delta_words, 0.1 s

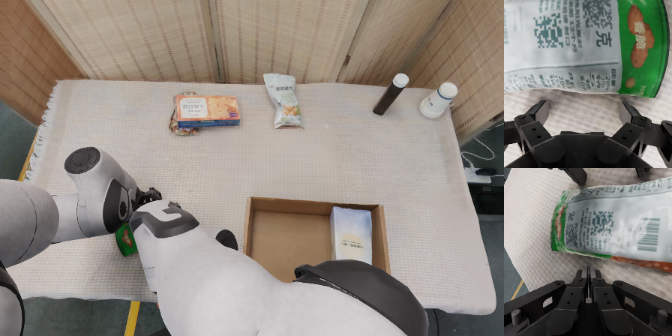R -260 835 88, -65 76 5, 67 55 49, 1. L -327 851 214, 2 100 -5, -95 0 -32, 85. Camera 858, 1 93 38, 100 -1 0

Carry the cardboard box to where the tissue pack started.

R left 2 down 2 away 5 tipaway 0 close 1 L right 8 down 3 near 29 tipnear 2
